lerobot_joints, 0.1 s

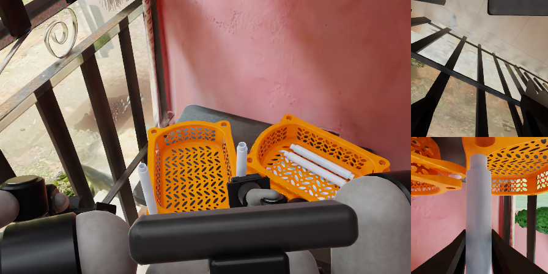R joints -49 54 -93 -116 -114 16 -54, 436 -90 175, 86 7 -51, -10 99 -3, 24. L joints -70 94 -89 -132 -3 28 -55, 267 302 224, -1 0 -100, -100 -1 1, 88. Camera -153 41 948, 70 -5 -72, -8 -100 -1
{"right_j1.pos": -49.2, "right_j2.pos": 53.8, "right_j3.pos": -92.6, "right_j4.pos": -116.1, "right_j5.pos": -113.6, "right_j6.pos": 15.9, "right_j7.pos": -54.2, "right_grip.pos": 26, "left_j1.pos": -69.8, "left_j2.pos": 93.6, "left_j3.pos": -88.8, "left_j4.pos": -131.7, "left_j5.pos": -2.6, "left_j6.pos": 27.8, "left_j7.pos": -54.9, "left_grip.pos": 98}

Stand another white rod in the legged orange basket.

{"right_j1.pos": -49.0, "right_j2.pos": 53.5, "right_j3.pos": -93.1, "right_j4.pos": -116.3, "right_j5.pos": -114.0, "right_j6.pos": 16.4, "right_j7.pos": -55.1, "right_grip.pos": 0, "left_j1.pos": -69.8, "left_j2.pos": 93.6, "left_j3.pos": -88.8, "left_j4.pos": -131.7, "left_j5.pos": -2.6, "left_j6.pos": 27.8, "left_j7.pos": -54.9, "left_grip.pos": 98}
